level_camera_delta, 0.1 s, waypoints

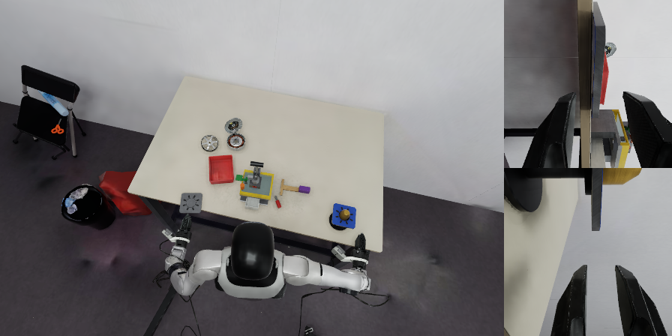R 463 1115 296, 24 -1 97, 0 -100 -1, 23. L -260 1189 397, 16 -2 99, 0 -100 -2, 36. Camera 1193, 2 88 48, 100 -2 0

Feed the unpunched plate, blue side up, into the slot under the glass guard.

R501499499500500500501 L503502532499498500498
